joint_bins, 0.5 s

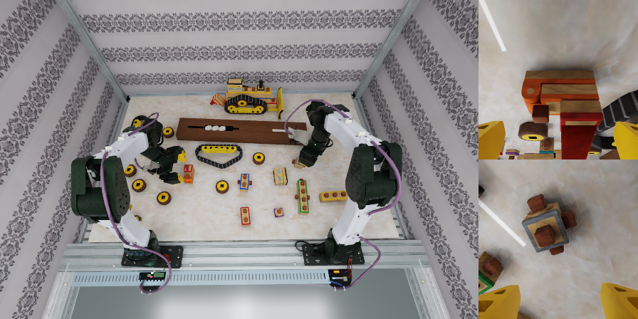R joints 6 107 83 -67 0 -46, 340 -267 78, -2 -1 -100, 80 -60 -1, 57. L joints 2 99 66 -56 27 -88, 300 229 64, -1 -44 -90, 100 -4 1, 77. Camera -102 2 848, 49 1 -87, -1 -100 -1

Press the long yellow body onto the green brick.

114 114 121 121 128 180 180 128 128 128 128 128 128 212
